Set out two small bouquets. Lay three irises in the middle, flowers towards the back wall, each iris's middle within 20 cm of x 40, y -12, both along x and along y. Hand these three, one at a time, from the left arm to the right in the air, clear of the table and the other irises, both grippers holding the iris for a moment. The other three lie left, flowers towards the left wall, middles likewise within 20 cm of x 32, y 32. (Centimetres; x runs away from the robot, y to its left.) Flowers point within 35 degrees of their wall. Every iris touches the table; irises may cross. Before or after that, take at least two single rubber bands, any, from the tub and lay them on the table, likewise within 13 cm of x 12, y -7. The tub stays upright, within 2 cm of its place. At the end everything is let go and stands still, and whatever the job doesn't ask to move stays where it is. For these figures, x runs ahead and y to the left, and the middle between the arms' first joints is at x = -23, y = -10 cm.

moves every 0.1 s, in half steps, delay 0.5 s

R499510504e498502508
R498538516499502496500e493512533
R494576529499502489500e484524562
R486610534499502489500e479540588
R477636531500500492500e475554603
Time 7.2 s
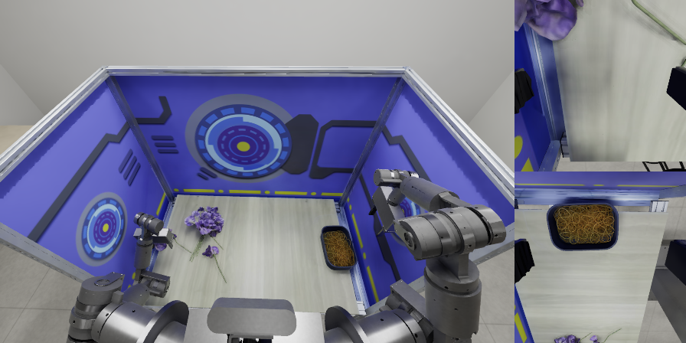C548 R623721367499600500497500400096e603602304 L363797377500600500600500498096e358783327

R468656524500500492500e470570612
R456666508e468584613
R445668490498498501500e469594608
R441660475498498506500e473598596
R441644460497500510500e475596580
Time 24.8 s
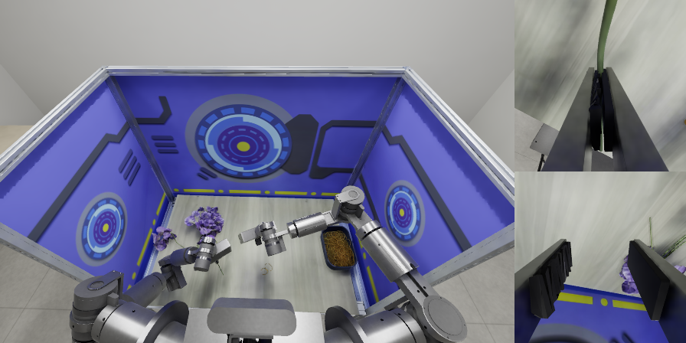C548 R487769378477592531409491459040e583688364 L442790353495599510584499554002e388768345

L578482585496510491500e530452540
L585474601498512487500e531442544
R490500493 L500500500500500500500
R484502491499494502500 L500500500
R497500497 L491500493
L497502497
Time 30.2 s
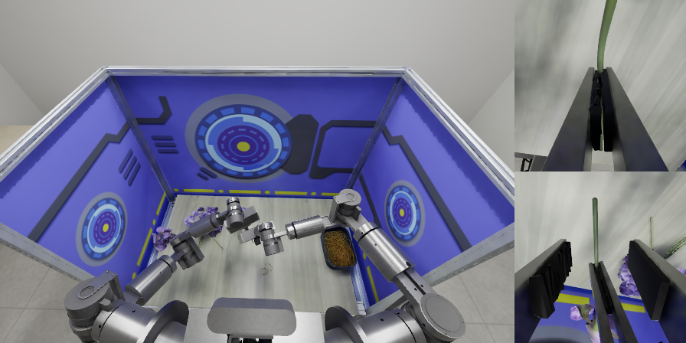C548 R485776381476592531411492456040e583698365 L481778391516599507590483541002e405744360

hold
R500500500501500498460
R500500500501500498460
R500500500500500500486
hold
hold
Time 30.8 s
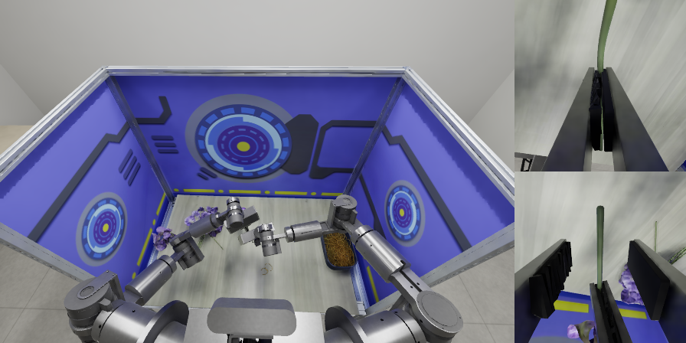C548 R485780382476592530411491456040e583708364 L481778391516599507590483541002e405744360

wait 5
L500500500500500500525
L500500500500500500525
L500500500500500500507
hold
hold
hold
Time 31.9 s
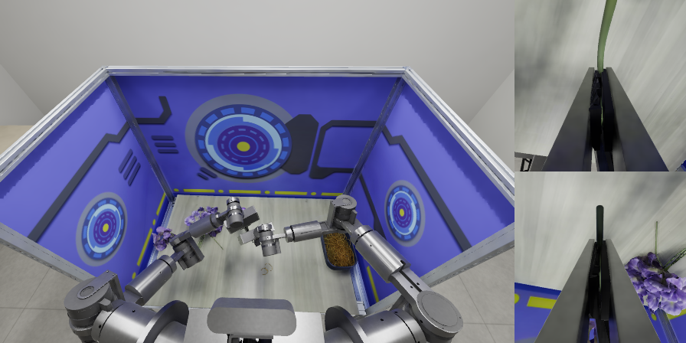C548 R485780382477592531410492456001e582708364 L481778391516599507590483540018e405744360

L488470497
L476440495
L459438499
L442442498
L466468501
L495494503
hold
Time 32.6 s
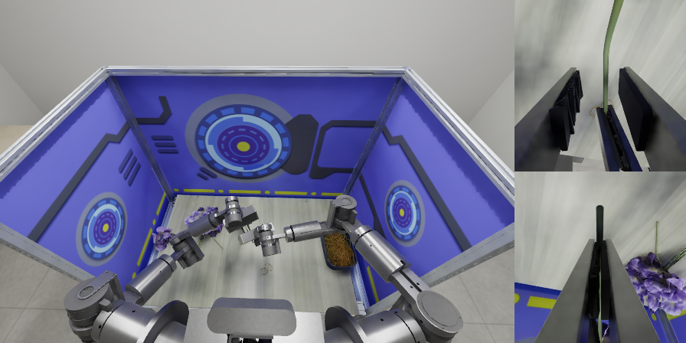C548 R485780382477592531410492456001e582708364 L478772390515599507590483540026e404742361

hold
R500502500e500498500
R502508501503502503500e503494503
R504516501505506504500e507488504
R512526503505510504500e507480504
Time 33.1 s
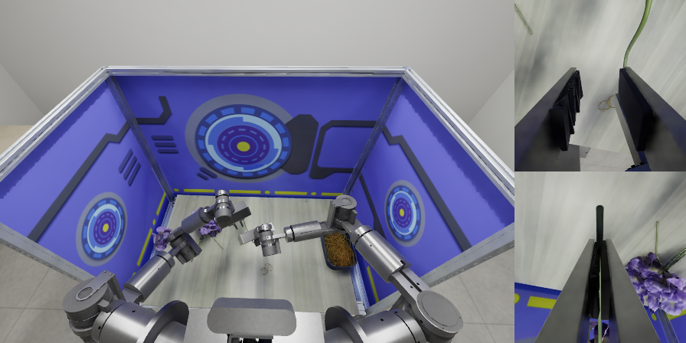C548 R485780382477592531410492456001e583707364 L471764390516599507590483540026e401740364

R518534503506510508500e512474508
R527542501504512507500e516470509
R539550503503514505500e514466508
R549556502502514507500e516462509
R563560504498514506500e521458508
R577560506495516503500e521458508
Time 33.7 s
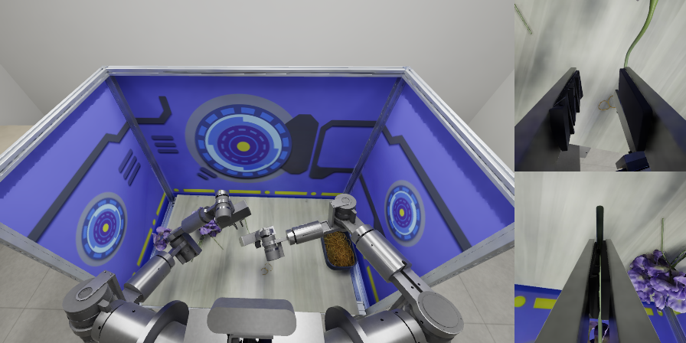C548 R487785382474590536408489462001e584703365 L471764390516599507590483540026e401740364

R590558505495518503500e519458505
R598556505494518500500e519456505
R604552507490518497500e516458502
R602544506490518497500e516460502
R598534507492518498500e514466502
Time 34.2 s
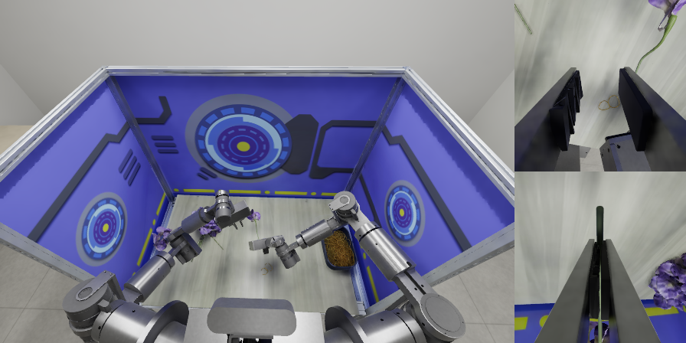C548 R501801382474589538404482476001e589693367 L471764390516599507590483540026e401740364

R584526505493514496500e510472501
R563516505495512496500e506480500
R536508504498508499500e504488499
R514504502e502496501
R504500501
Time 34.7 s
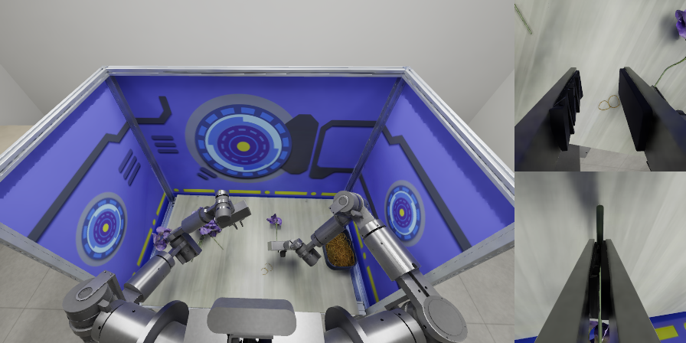C548 R528814383481592535402481495001e593683368 L471764390516599507590483540026e401740364

hold
hold
hold
L498502499e500502500
L491510502500504500500e495510496
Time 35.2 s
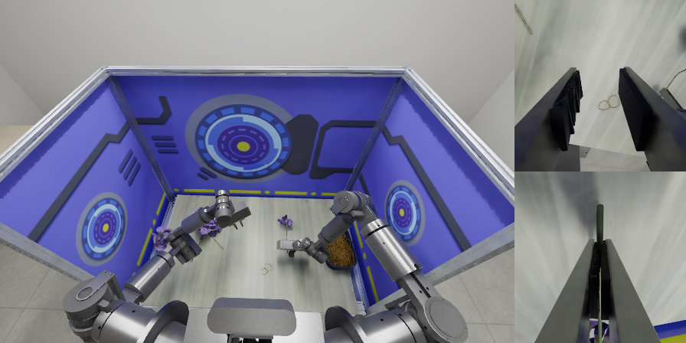C548 R537816383484593534402482501001e594680368 L471764390516599507590483540026e400741363

L480520505500510500500e490522493
L471528506499514502500e483532487
L463536506501518502500e478538483
L452544507502522501500e471548479
L442552506501522502500e466554474
L436558505501522502500e465556469
L429562502501526504500e460558464
L420564498500526506500e459556461
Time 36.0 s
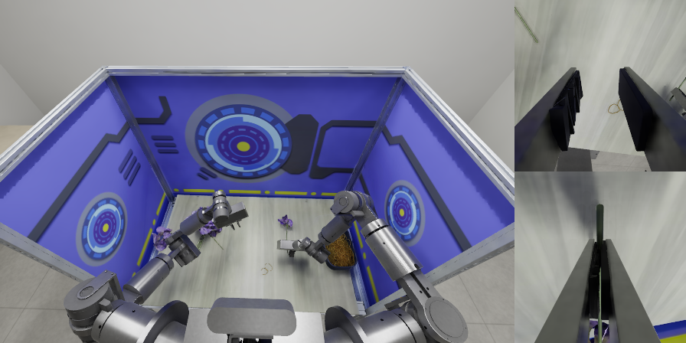C548 R537816383484593534402483501001e594680368 L465770391515599506594484530026e397747360

L414564496500524506500e456556458
L410564493500524506500e455554454
L408562488500524506500e455550454
L406558486500524508500e455546454
L407554482497522510500e459540455
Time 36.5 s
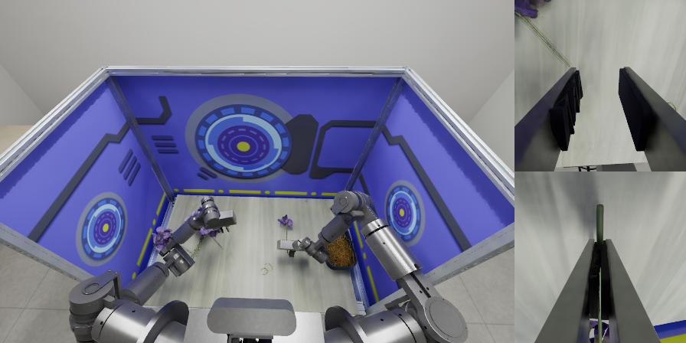C548 R537816383484593534402483501001e594680368 L446786393513599504599487506026e387761352

L412548481498520508500e460534457
L420540481498518508500e463530460
L431534480498514508500e471524465
L444526484498510506500e475518470
L458518488499508504500e481512480
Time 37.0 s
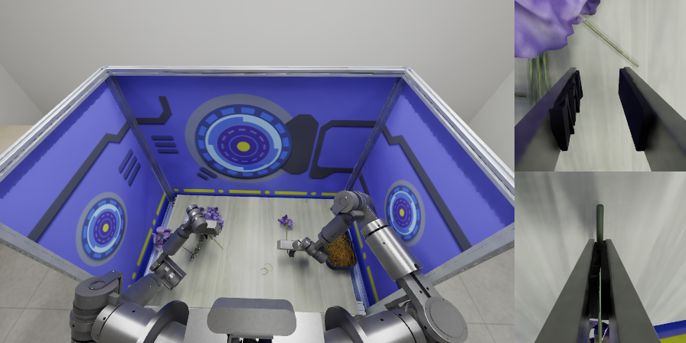C548 R537816383484593534402483501001e594680368 L420802390506600502598494482026e376774340

L475510493499506502500e489506488
L491504495e497502497
hold
hold
hold
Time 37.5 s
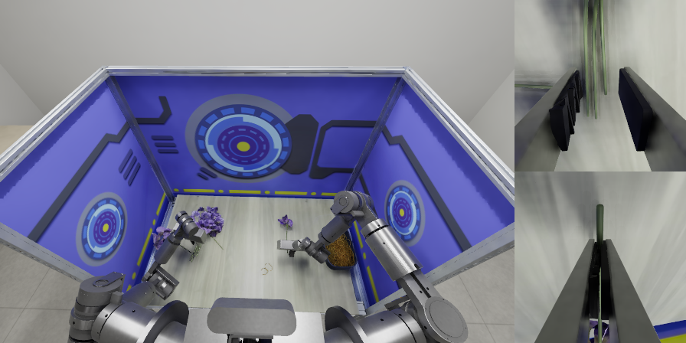C548 R537816383484593534402483501001e594680368 L403810386501600500595499470026e368780332

hold
L498512501500500500494
L496524501499500502494
L494526500
L494526500
L494526500
Re512510503 L496526501
Re513510504 L496526499
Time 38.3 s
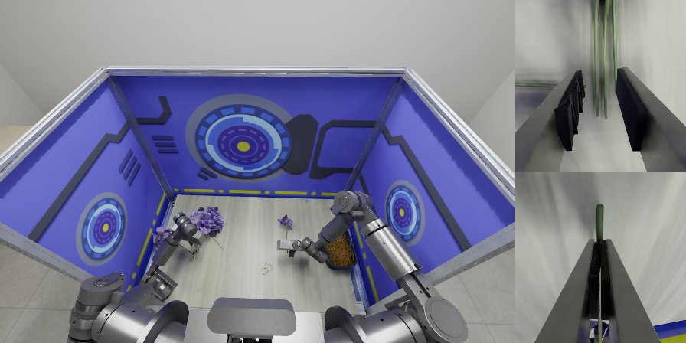C548 R537816383484593534402483501001e594680368 L402813385500600500595500469022e366781330

L494526498
L496522501
L498516499
L498512499
L498506499
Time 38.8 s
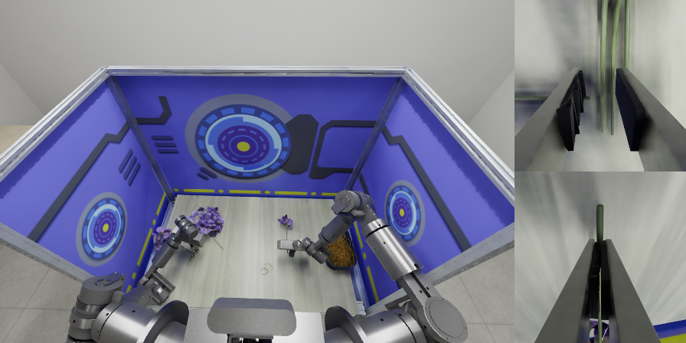C548 R537816383484593534402483501001e595680368 L400820386500600500595500469021e364783327

hold
L493500502
L486500504
R500512500 L491504504
R500524500 L498508501
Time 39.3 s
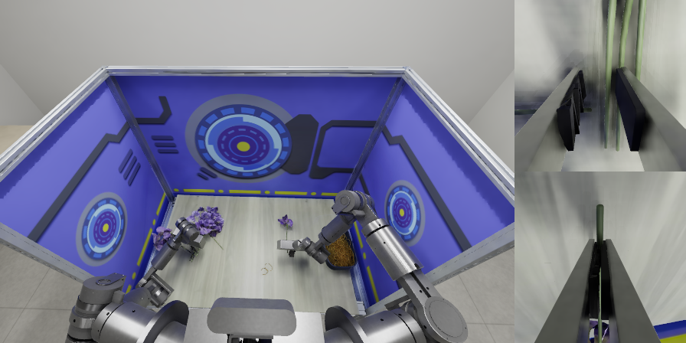C548 R537816383484593534402482501001e596681368 L400824386499600500595500469021e362783325

R501518498 L500506500
R501518498
R502524501
R502518499e509524505
R501506498498500499521e508512502 L500500500502502501479
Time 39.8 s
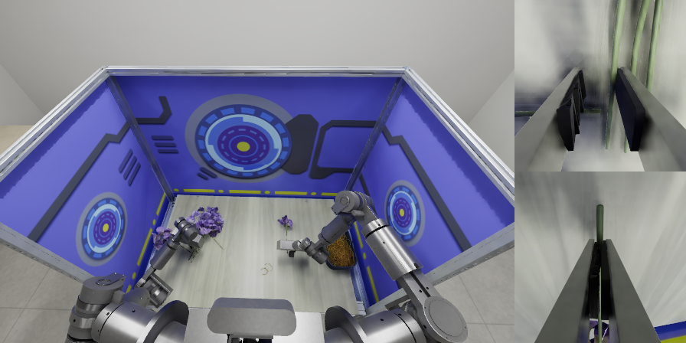C548 R537819383484593534402482501001e596683369 L398825386499600500595500469021e361783325

R500500500498500499521 L500500500502502501479
R501462490501498498506 L500476500
R500426477 L500452500502500499500
R465420486502490499519 L501446502505500497500
R435426496502484499519 L501448502505500497500
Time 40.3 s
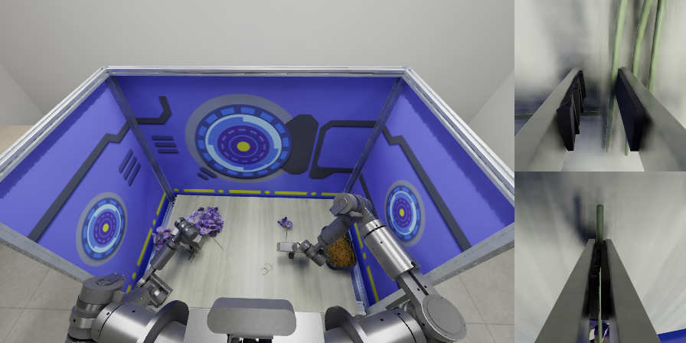C548 R537823383484593533401483501015e596685369 L398825386499600500595501468002e361783325

R424430497502482499500 L501448502505500497500
R421432498505482497500 L501446502504500499500
R421432498505482497500 L503446503506500500500
R421432498503482497500e475468478 L503446503507500498500
R421434498503482497500e485484485 L502446501
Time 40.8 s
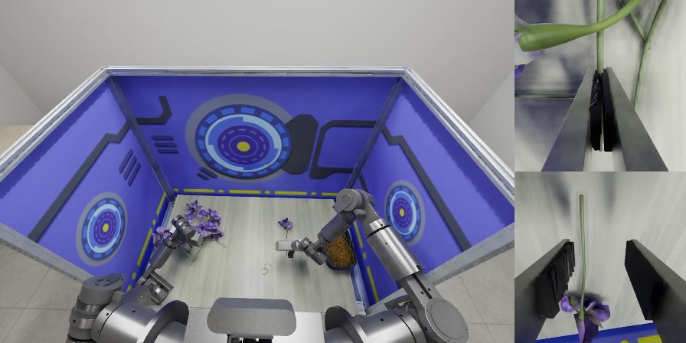C548 R531807380484593532401485494040e592673365 L398815386500600502595500468002e362782328

R420434496502482499500 L501446502504500499500
R420434496502482499500 L503446503
R422434496502482499500e484498491 L501446502505500497500
R422434496502482499500e488512497 L501446502507500498500
R420436496502482499500 L501448502
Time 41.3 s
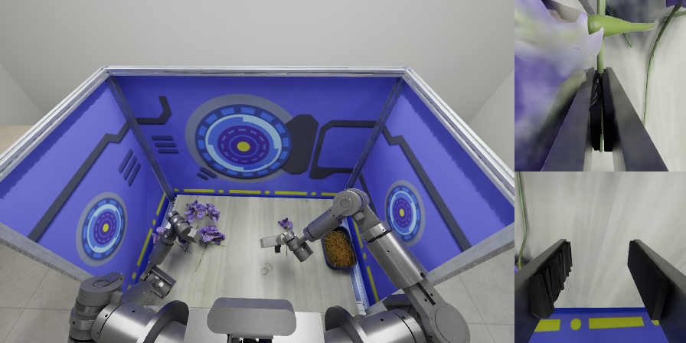C548 R510789379481593532403488477041e581661358 L398800386501600505595501468002e366779334

R455464498502490499500 L503470503
R488492497e499508502 L503492503
Re505508505
hold
hold
